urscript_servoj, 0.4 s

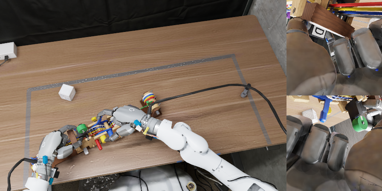R joints -50 -26 -37 -118 -33 -7 22, 429 152 172, -9 69 -72, -98 -20 -7, 78, tips -73 -118 233, -71 -211 234, -30 -145 134, -9 -147 131, 10 -153 122. L joints 86 45 -7 -99 12 -26 3, 446 260 114, 29 -73 -62, 95 32 7, 25, tips -60 151 223, -60 187 225, -30 153 127, -9 155 123, 10 161 115. Camera 47 80 1131, 46 -9 -88, -19 -98 0
servoj([-0.8748, -0.4461, -0.6480, -2.0603, -0.5769, -0.1289, 0.3815]) # right
rq_move(47) # right
set_thumb([-0.073, -0.118, 0.233]) # right
set_index([-0.071, -0.211, 0.234]) # right
set_middle([-0.030, -0.145, 0.134]) # right
set_ring([-0.009, -0.147, 0.131]) # right
set_little([0.010, -0.153, 0.122]) # right
servoj([1.5080, 0.7784, -0.1140, -1.7290, 0.2044, -0.4593, 0.0453]) # left
rq_move(188) # left
set_thumb([-0.060, 0.151, 0.223]) # left
set_index([-0.060, 0.187, 0.225]) # left
set_middle([-0.030, 0.153, 0.127]) # left
set_ring([-0.009, 0.155, 0.123]) # left
set_little([0.010, 0.161, 0.115]) # left

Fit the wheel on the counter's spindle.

rq_move(39) # right
set_thumb([-0.073, -0.119, 0.233]) # right
set_ring([-0.009, -0.147, 0.130]) # right
servoj([1.5904, 0.8312, -0.1865, -1.9572, 0.2852, -0.2003, -0.0232]) # left
rq_move(255) # left
